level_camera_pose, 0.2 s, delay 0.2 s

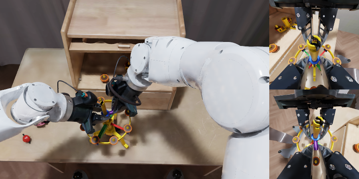R -71 652 311, -46 87 -18, -35 0 94, 12. L -104 658 299, 61 76 23, 36 -1 -93, 27. Camera 861, 0 85 52, 100 0 0
R482663328454587482465500594012 L474665325561576523536499407027

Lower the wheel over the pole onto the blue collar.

R481663327454587482465500594027 L474664324562575523535499406042
